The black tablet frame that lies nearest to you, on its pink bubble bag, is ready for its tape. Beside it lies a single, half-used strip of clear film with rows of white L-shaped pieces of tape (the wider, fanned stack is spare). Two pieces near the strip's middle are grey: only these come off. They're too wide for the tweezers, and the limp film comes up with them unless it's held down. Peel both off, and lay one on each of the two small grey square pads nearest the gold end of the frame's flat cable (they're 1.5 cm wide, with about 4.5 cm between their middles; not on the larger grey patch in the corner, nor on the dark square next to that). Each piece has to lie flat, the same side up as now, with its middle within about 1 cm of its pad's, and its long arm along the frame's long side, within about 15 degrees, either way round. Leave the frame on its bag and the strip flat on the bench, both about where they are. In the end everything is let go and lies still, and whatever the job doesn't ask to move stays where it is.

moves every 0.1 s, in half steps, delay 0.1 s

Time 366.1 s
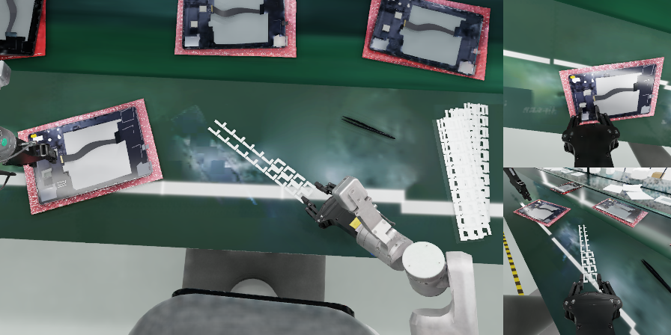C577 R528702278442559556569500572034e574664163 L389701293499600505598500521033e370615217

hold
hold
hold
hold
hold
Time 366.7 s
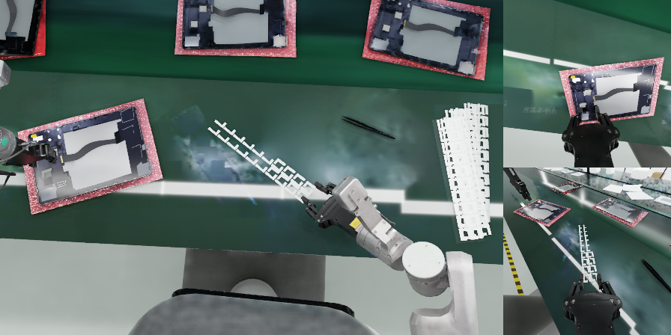C577 R528702278442559556569500572034e574664163 L389701293499600505598500521033e370615217

done
